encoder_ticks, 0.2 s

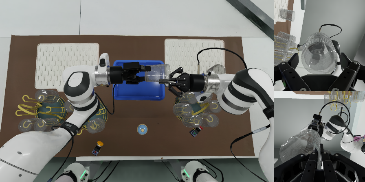R joints 0 5 2 -122 94 94 51, 551 -117 316, 5 100 0, -100 5 -3, 7. L joints -20 17 -8 -104 -102 112 20, 582 -65 319, 3 -100 0, 23 1 97, 88. Camera 449 -1 856, 12 -2 -99, -1 -100 2
2048,2107,2075,665,3118,3115,2627,7,1818,2240,1959,868,890,3322,2280,88

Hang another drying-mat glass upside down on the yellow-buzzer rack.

2048,2111,2076,668,3116,3114,2628,0,1818,2247,1960,876,898,3316,2284,88
